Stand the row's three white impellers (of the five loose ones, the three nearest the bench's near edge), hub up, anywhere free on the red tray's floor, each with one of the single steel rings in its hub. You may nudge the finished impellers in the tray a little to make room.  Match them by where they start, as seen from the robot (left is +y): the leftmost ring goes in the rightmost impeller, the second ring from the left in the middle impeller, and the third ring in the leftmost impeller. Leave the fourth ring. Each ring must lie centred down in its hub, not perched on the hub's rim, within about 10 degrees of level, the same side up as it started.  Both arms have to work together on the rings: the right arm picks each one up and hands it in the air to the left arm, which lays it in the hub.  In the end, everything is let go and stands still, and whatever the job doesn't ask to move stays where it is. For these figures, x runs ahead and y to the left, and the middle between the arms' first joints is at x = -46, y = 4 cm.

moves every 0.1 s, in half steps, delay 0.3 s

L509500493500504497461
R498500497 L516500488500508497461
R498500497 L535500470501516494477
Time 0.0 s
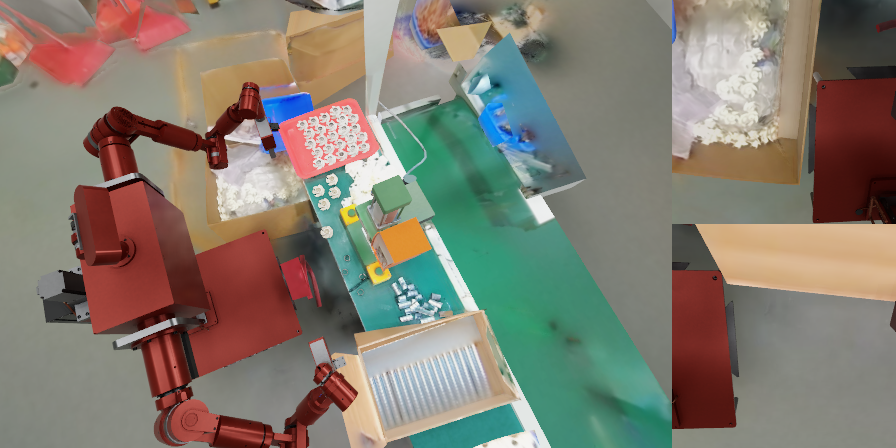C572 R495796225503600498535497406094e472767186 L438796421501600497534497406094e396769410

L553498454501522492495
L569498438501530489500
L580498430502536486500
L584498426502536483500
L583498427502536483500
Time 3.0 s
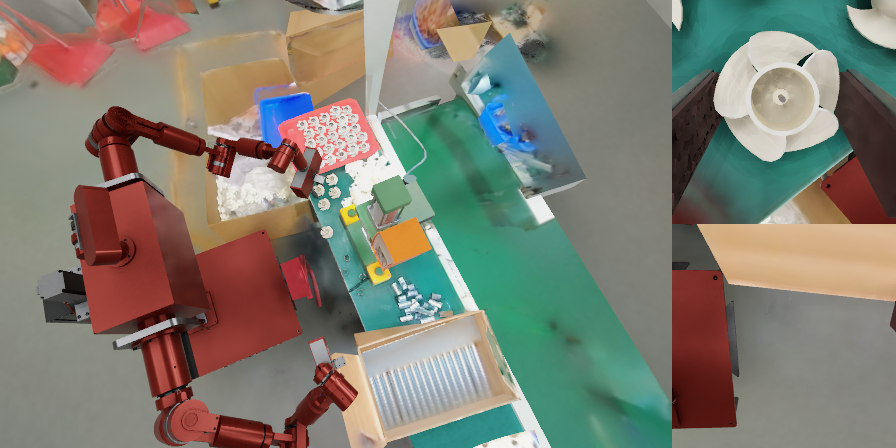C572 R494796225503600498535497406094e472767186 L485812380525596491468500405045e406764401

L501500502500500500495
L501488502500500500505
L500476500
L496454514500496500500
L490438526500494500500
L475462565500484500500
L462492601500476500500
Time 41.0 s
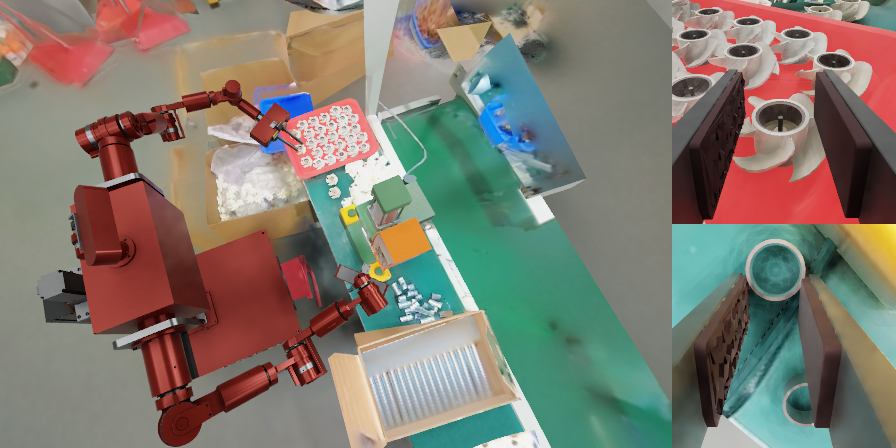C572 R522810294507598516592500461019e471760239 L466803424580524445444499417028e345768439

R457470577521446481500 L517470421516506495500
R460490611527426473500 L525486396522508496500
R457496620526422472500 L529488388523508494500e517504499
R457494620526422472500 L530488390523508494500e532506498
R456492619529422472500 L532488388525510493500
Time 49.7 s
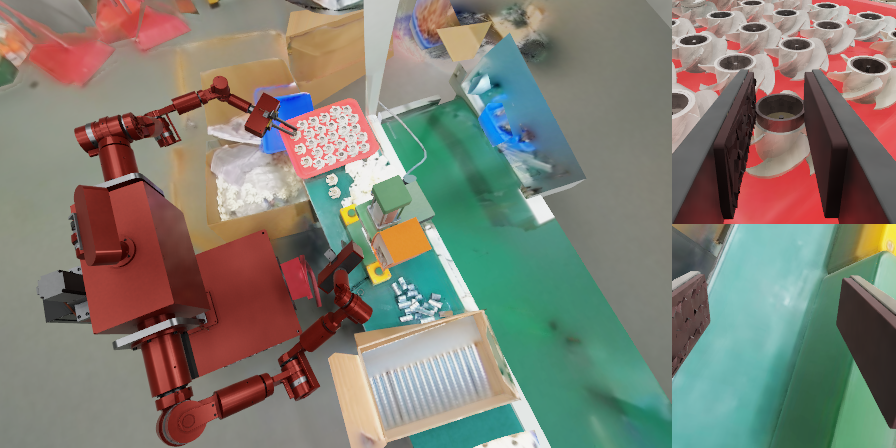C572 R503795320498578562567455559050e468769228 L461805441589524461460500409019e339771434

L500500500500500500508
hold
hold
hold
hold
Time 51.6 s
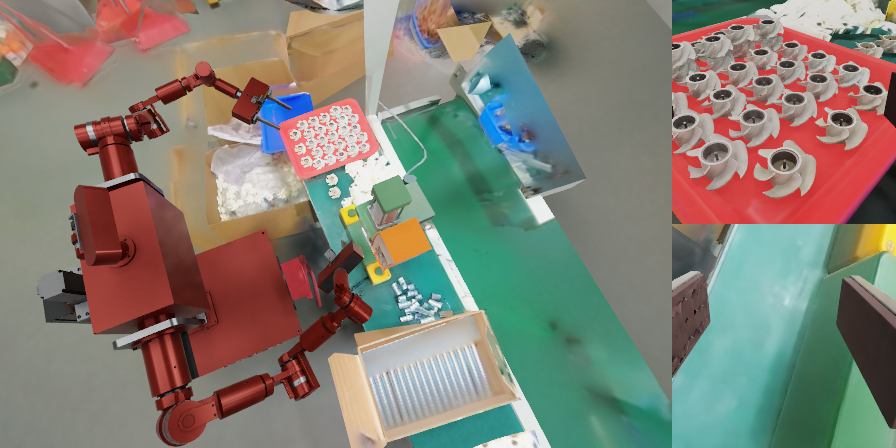C572 R503795320498578562567455559050e468769228 L453787444589524461460499409088e329765438

hold
hold
hold
hold
hold
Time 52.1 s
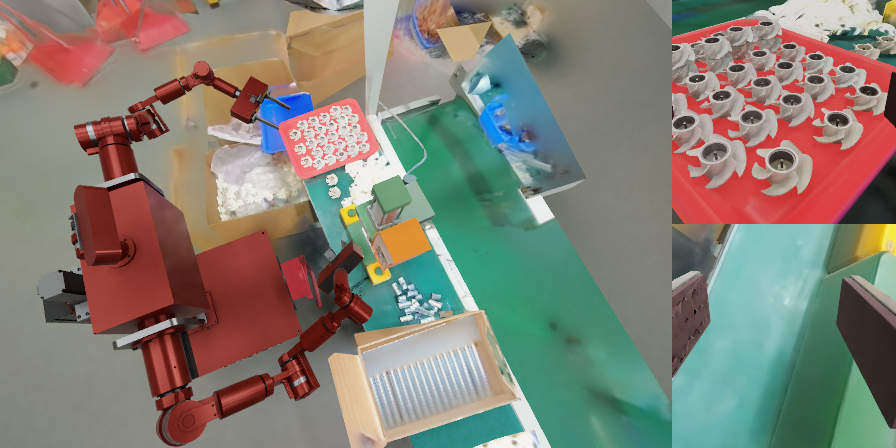C572 R503795320498578562567455559050e468769228 L453786445589524461460500408088e328765438

hold
hold
hold
hold
hold
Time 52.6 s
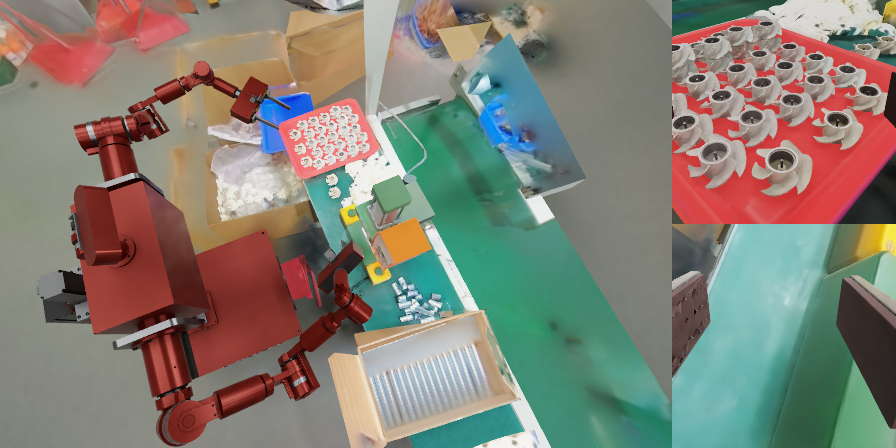C572 R503795320498578562567455559050e468769228 L453786445589524461460500408088e328765438

hold
hold
hold
hold
hold
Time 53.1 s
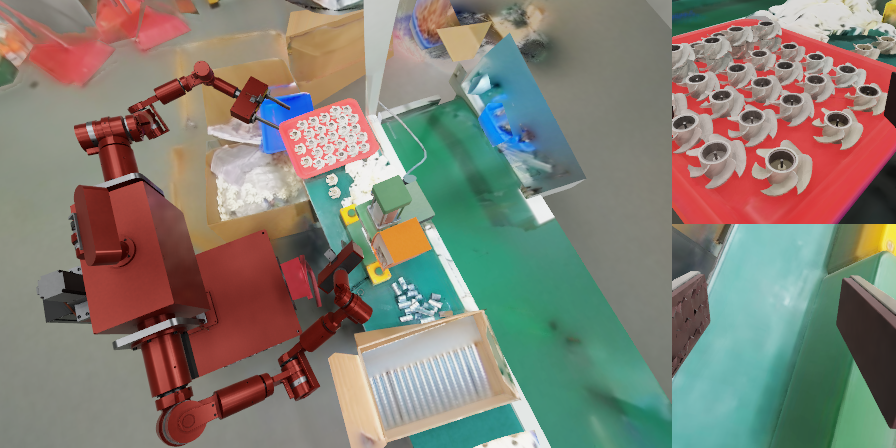C572 R503795320498578562567455559050e468769228 L453786445589524461460500408088e328765438

done
